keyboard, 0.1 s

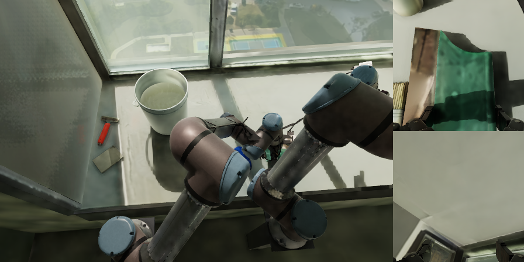R 729 840 646, 60 72 34, -68 25 69, 87. L 361 1083 459, 27 96 -5, -19 0 -98, 82. Camera 1121, -2 88 48, 100 2 0

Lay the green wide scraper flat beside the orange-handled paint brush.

L> x11
